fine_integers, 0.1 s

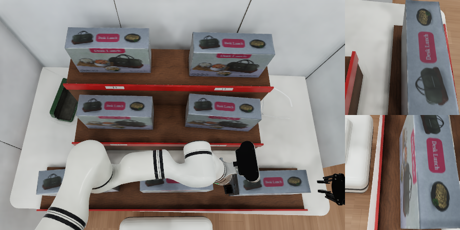R 214 -492 173, 19 32 -93, 98 2 21, 23. L 232 -199 171, -4 -43 -90, -100 -3 6, 24. Camera 161 13 955, 35 -3 -94, 0 -100 3
21364,-49241,17251,-20679,-21864,-5600,2284,23194,-19930,17130,19953,-19061,3909,2353

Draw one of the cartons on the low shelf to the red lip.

21186,-49241,17129,-20642,-21839,-5535,2351,23093,-20123,17169,19903,-19084,3939,2344
